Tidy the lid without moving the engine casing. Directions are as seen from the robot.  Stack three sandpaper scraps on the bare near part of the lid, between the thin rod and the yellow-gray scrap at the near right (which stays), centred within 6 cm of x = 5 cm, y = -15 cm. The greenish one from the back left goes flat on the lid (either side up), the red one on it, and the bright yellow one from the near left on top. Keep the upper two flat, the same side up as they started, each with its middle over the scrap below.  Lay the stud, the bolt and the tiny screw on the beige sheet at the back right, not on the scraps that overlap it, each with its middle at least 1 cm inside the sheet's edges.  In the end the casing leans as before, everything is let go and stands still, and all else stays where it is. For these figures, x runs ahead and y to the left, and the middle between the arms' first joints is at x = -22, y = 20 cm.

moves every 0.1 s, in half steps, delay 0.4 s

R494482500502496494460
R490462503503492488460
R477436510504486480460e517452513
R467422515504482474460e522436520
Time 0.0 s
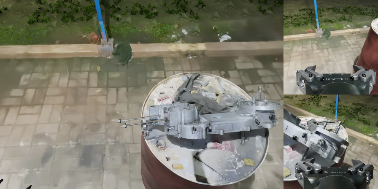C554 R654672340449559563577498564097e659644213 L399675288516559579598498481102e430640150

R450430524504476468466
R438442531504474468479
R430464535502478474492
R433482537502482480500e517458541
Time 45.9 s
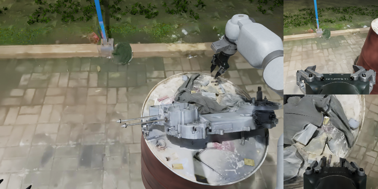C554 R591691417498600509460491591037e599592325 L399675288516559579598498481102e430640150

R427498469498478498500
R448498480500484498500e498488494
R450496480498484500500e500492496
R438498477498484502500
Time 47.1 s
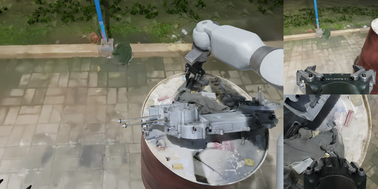C554 R558690403499600505429496571037e590582322 L399675288516559579598498481102e430640150

R426496472498478500500e490510507
R444498480498486502500
R450498480500486500500
R440498476500482498500
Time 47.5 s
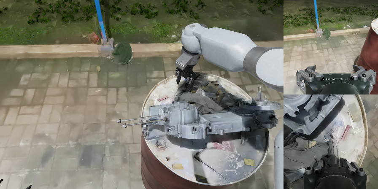C554 R548690398500600504421498561037e587581322 L399675288516559579598498481102e430640150

R425498470498478500500e479514508
R448498480498484500500e495518508
R448506480498486502500
R444510480500482500500
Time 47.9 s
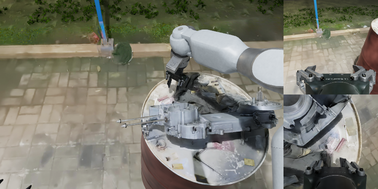C554 R534690392500600503413498550037e584583323 L399675288516559579598498481102e430640150

R438508477498480500500
R450508480498484500500e487526511
R473502494500492500500e503526512
R477508494500494502500
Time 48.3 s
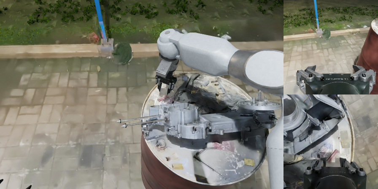C554 R525691388500600502409499541037e581585324 L399675288516559579598498481102e430640150

R482514497500494500500
R482516495500494500500
R482512495500494500500e501522508
R486508497500494500500e507524510
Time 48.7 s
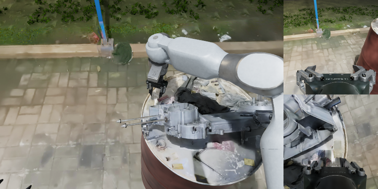C554 R518693385500600501405500532037e578588326 L399675288516559579598498481102e430640150

R486508497
R490506501500498502500
R490506501500496502500
R488506499
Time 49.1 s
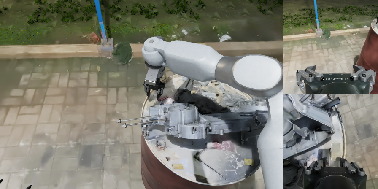C554 R515697384501600500404500527037e577591327 L399675288516559579598498481102e430640150

R492502501
R496498502e506514506
R498498504e506512506
R496498502
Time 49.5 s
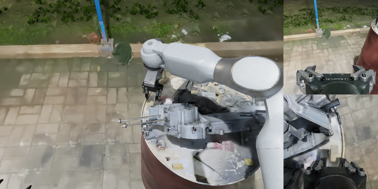C554 R514698383500600500403500526037e577593328 L399675288516559579598498481102e430640150

R498496502
R498496504
R498498502
R498498502
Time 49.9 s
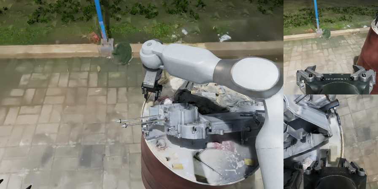C554 R513699383500600500403500525037e577595328 L399675288516559579598498481102e430640150

R498496502
R498496504
R498498502
R498498502
R498496504
R498496504
R498496502
R498496502
R498498502
R498498502
R498498502
R498498502
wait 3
R500514500
R502526500
R504530498
R506526498
R504522498
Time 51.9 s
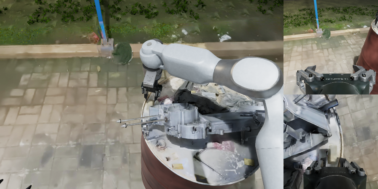C554 R512699383499600500403499525037e577595328 L399675288516559579598498481102e430640150

R504520498e507524508
R504516498e509526507
R500514496
R500514498
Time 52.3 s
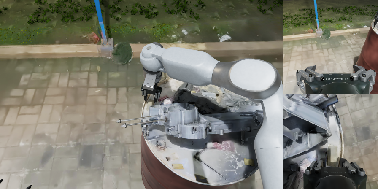C554 R513704383499600500403499526037e577598329 L399675288516559579598498481102e430640150

R500512500
R502510500
R502506500
hold
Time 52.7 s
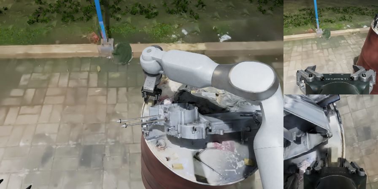C554 R513707383499600500403499525037e578601330 L399675288516559579598498481102e430640150

hold
hold
hold
hold
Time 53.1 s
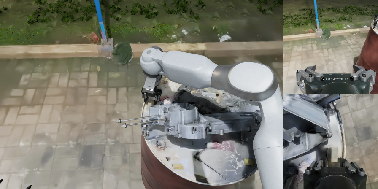C554 R513707383499600500403499526037e578601330 L399675288516559579598498481102e430640150

hold
R500504500
R500506498
R500506498
R500506498
R500506498
R500506498
R500506498
R500506498
R500506498
R500506498
R500502498
R500500498500500498500
R500500498500500498463
R500502498500500498463
R500502500500500500473
R502500500500500500473e504510502
R502500500498500500473e504510502
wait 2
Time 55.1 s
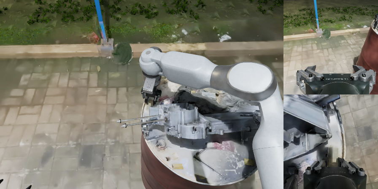C554 R513708383500600500403500525028e578602330 L399675288516559579598498481102e430640150

hold
hold
hold
hold
